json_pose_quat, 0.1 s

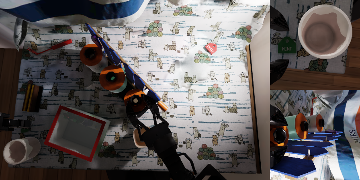R 201 27 148, 80 47 -36, 51 -86 0, 44. L 101 482 35, -15 -2 -99, -13 99 0, 63. Camera 157 24 691, 15 2 -99, 2 -100 -1
{"right": {"position": [0.201, 0.027, 0.148], "rotation": [0.148, -0.797, -0.218, -0.544], "gripper": 0.044}, "left": {"position": [0.101, 0.482, 0.035], "rotation": [0.076, 0.063, -0.995, 0.007], "gripper": 0.063}}

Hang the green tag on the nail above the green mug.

{"right": {"gripper": 0.043}, "left": {"position": [0.100, 0.481, 0.024], "rotation": [0.077, 0.064, -0.995, 0.007], "gripper": 0.064}}
